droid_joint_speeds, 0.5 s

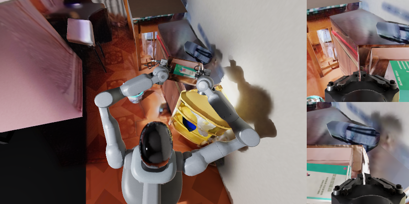R joints 79 37 -80 96 154 -36 69, 636 -305 806, 79 -16 -59, -18 -98 2, 3. L joints -65 -73 69 -77 -153 30 -62, 685 -42 812, 80 -14 -59, -17 -98 0, 3. Camera -84 13 1632, 47 2 -88, 8 -100 2

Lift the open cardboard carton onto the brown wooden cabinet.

[-0.03, -0.11, -0.03, -0.10, -0.15, -0.12, -0.12, 1.00, 0.10, -0.25, -0.03, 0.30, 0.12, 0.05, 0.12, 1.00]
